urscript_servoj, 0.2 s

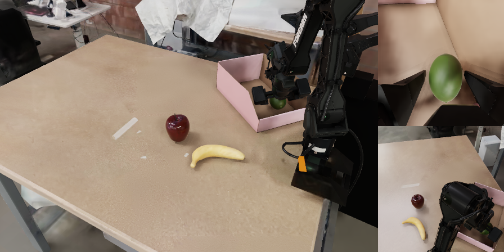R joints -52 108 30 18 14 0, 165 -286 33, 10 -54 -84, -84 -49 21, 75. Camera 27 636 617, 37 -68 -63, -87 -49 2
servoj([-0.9148, 1.8832, 0.5241, 0.3064, 0.2414, 0.0075])
rq_move(16)

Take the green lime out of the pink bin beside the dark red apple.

servoj([-0.9150, 1.9077, 0.5244, 0.3347, 0.2463, 0.0036])
rq_move(14)
